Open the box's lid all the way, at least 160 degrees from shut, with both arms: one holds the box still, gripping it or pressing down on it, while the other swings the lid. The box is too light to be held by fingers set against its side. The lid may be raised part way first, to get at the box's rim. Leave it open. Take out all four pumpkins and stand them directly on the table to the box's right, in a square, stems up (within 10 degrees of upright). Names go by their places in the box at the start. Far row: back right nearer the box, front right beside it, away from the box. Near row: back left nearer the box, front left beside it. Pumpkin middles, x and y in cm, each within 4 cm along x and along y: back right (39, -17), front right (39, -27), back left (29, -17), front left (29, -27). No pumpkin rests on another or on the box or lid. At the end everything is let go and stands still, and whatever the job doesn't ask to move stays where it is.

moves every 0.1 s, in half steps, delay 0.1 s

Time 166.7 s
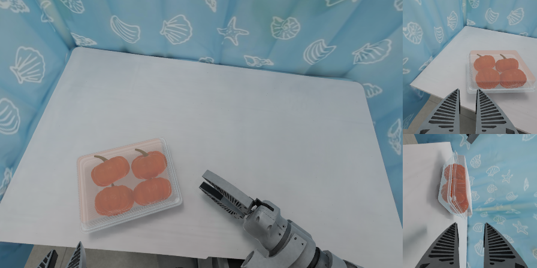C565 R510614274422507562502401514059e618580153 L446610240482571569597501524037e482519105

R478506495507494491500
R478506495507494491500
R482502498505494493500
R486502500505496495500
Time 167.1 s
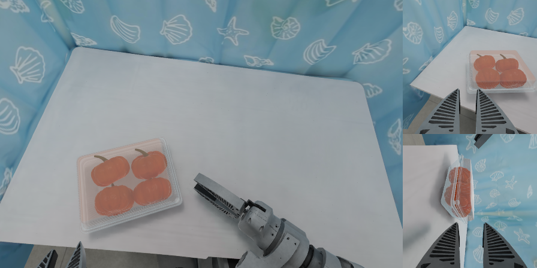C565 R506616273420509559496401510054e618581155 L446610240482571569597501524037e482519105

R486500496504496497500
R486502496504496497500
R486502496505496495500
R488502497503496494500
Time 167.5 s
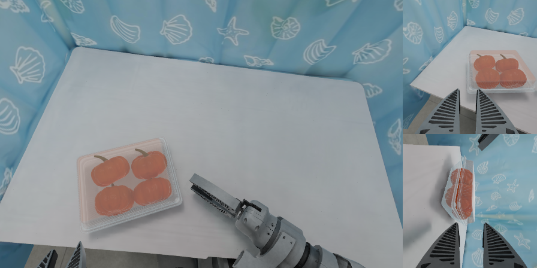C565 R504616272419510558493401507054e618582156 L446610240482571569597501524037e482519105

R490500497
R492500497
R494500497
R496500498
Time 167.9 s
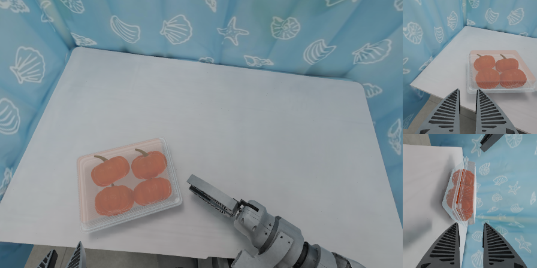C565 R503616272418511557491401507054e618583157 L446610240482571569597501524037e482519105

R496500498
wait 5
R487504490
R476508479500498500500
R481504488
R488500499
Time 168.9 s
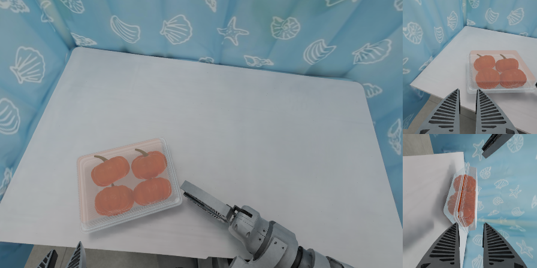C565 R499617269417511555491401506054e617583156 L446610240482571569597501524037e482519105

R492498503
R492498501
R492494501
R492490503
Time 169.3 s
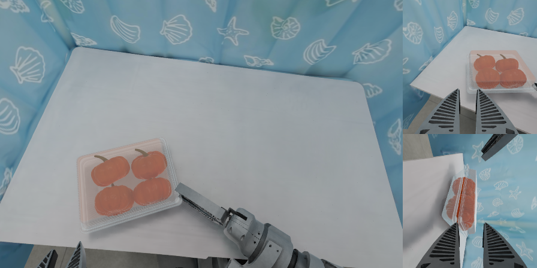C565 R497617268417511555491401506054e615583156 L446610240482571569597501524037e482519105

R491480505
R493472505
R493476511488500497500
R492484515475498493500
